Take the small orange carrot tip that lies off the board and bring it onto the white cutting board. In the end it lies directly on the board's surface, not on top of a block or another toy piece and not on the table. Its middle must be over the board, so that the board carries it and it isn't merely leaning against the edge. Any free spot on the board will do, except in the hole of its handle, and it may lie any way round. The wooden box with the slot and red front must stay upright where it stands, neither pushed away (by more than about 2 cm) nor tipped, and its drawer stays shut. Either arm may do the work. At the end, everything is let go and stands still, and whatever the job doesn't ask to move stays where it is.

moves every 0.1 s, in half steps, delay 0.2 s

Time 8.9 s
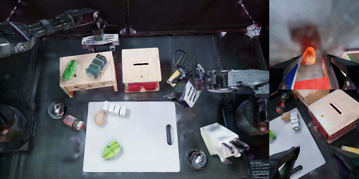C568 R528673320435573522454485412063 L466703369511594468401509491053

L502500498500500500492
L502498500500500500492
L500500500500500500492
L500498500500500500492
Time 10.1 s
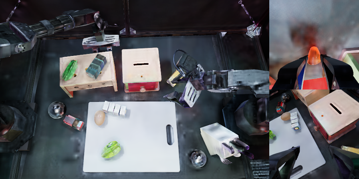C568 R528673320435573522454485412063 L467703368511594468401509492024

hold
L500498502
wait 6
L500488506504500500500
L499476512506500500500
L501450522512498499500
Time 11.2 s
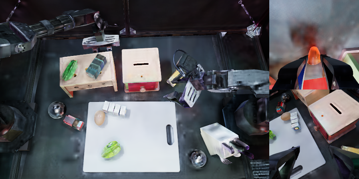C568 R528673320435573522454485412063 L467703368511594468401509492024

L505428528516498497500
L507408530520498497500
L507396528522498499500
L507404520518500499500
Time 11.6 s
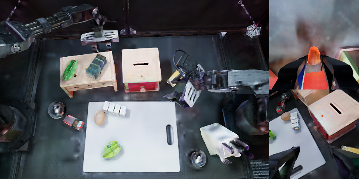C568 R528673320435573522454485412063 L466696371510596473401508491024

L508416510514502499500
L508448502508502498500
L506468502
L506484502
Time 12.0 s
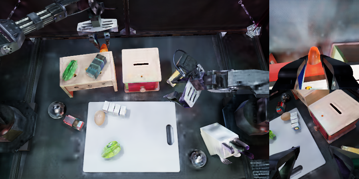C568 R528673320435573522454485412063 L466683374510598481401508491024

L504484500
L504488502
L504490500
L504494500
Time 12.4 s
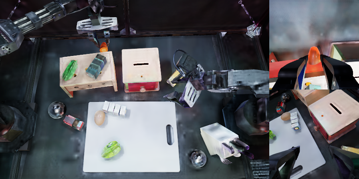C568 R528673320435573522454485412063 L467681374510598482401508492024

L504496500
L502496502
hold
hold
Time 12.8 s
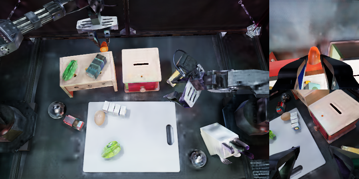C568 R528673320435573522454485412063 L467680374510598483401509492024

hold
L500482500502500496500
L502462500506500492500
L510428492513502487500
L517408487515504485500
L528396461517510483500
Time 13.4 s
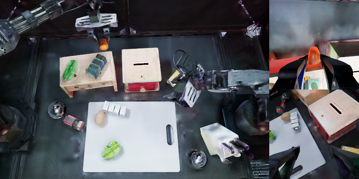C568 R528673320435573522454485412063 L468674374514598486401513492024

L534392445517516481500
L536406418513512481500
L529428397507504482500
L514462376499500488500
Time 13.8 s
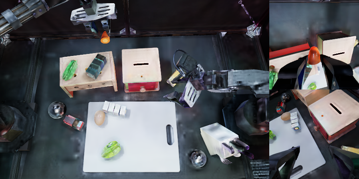C568 R528673320435573522454485412063 L472655367525597496403525500024

L504488368492500492500
L496516364488502497500
L492532364486502499500
L492552366484502505500
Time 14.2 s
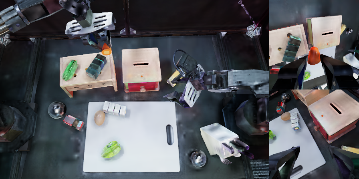C568 R528673320435573522454485412063 L475645346534594496406534500024

L494564368484502507500
L500580374483504513500
L507590380483504515500
L519602391483502519500
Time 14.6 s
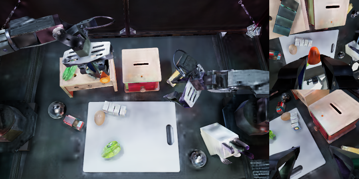C568 R528673320435573522454485412063 L474649325535593489406535498024

L527614399485500521500
L538622412487496523500
L548628422487494523500
L559626437489494522500
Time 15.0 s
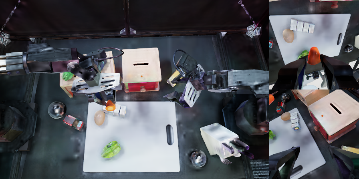C568 R528673320435573522454485412063 L479664304528594480404527495024

L570622449491494518500
L568614463495498516500
L563608473497502514500
L549590484499502512500
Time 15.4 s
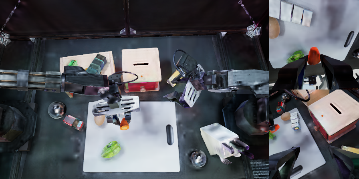C568 R528673320435573522454485412063 L491683293519595475402517490024

L535578490500502510500
L520560495500502508500
L508548496500502508500
L502538498500500508500
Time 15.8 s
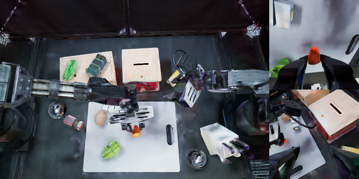C568 R528673320435573522454485412063 L500695290515596475401513491024

L498532498498500506500
L496524500
L494522500
L494520500
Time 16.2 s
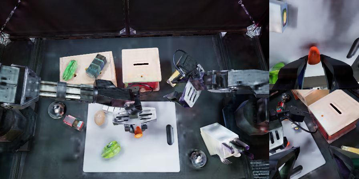C568 R528673320435573522454485412063 L501698290514596475401512491024

L492522500
L494522500
L494514500
L494510502
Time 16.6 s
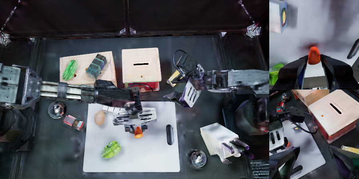C568 R528673320435573522454485412063 L501700290513596474401511491024

L498504504
L496506500
L496504500
L496504500
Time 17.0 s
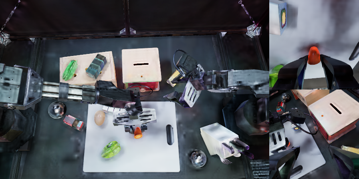C568 R528673320435573522454485412063 L501701289512596474401510491024

L496504500
L498504500
L498504502
L498504500
L498504500
L498504500
L498502500
L496498500500500502514
L496496500
L498486500500500500515
L500474504500500498507
L496450510
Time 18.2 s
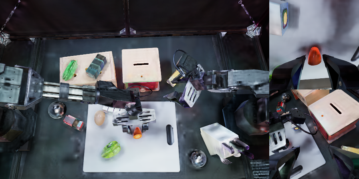C568 R528673320435573522454485412063 L500701289511596474401509492038

L491426512
L471404513512498497520
L451394514524496497520
L440408505528496495510
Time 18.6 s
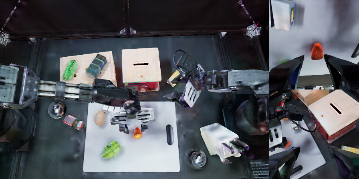C568 R528673320435573522454485412063 L499698289509596473401507493043

L436428493526500495500
L450450492520500495500
L462464496514500497500
L480476501508500496500
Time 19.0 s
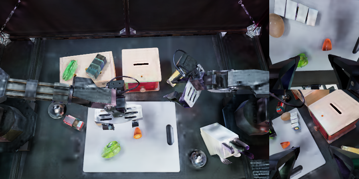C568 R528673320435573522454485412063 L488684291509599487401508491062

L494480502
L500486500
L504484500
L504484498
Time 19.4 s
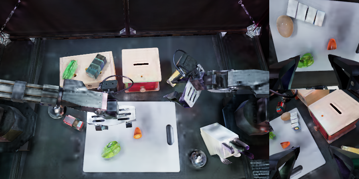C568 R528673320435573522454485412063 L483682290509599493401508492062

L504488498
L502492498
L502496498
hold
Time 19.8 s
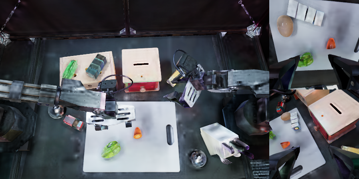C568 R528673320435573522454485412063 L483680290510599494401510492062

hold
hold
hold
hold
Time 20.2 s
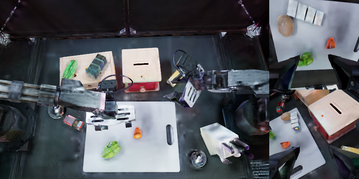C568 R528673320435573522454485412063 L483680290511599494401510492062

hold
hold
hold
hold
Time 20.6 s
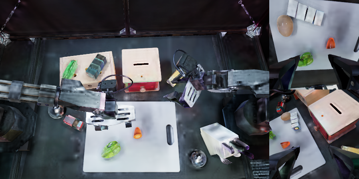C568 R528673320435573522454485412063 L483680290511599494401510492062

hold
hold
hold
hold
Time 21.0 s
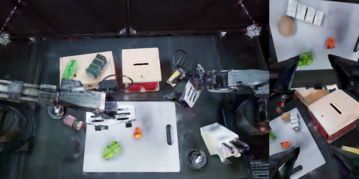C568 R528673320435573522454485412063 L483680290511599494401510492062

done
